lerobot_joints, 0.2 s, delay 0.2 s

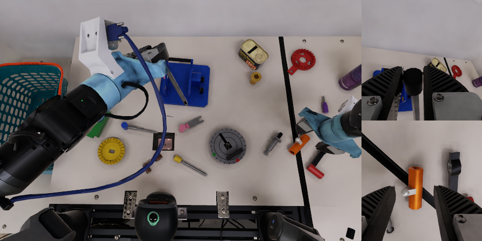R joints -24 86 -52 -4 56 24, 242 -403 66, 5 -9 -99, -70 -71 2, 49. L joints -40 79 -68 25 22 -61, 376 35 299, 79 -43 -44, -20 -86 48, 24. Camera 109 -27 685, 29 1 -96, 1 -100 -1
{"right_j1.pos": -23.9, "right_j2.pos": 85.8, "right_j3.pos": -52.3, "right_j4.pos": -3.7, "right_j5.pos": 56.2, "right_j6.pos": 23.6, "right_grip.pos": 52, "left_j1.pos": -39.7, "left_j2.pos": 78.5, "left_j3.pos": -68.1, "left_j4.pos": 25.3, "left_j5.pos": 22.5, "left_j6.pos": -60.6, "left_grip.pos": 26}

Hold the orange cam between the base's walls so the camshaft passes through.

{"right_j1.pos": -24.3, "right_j2.pos": 85.6, "right_j3.pos": -52.1, "right_j4.pos": -3.1, "right_j5.pos": 54.7, "right_j6.pos": 23.9, "right_grip.pos": 53, "left_j1.pos": -39.7, "left_j2.pos": 78.5, "left_j3.pos": -68.1, "left_j4.pos": 25.3, "left_j5.pos": 22.5, "left_j6.pos": -60.6, "left_grip.pos": 0}
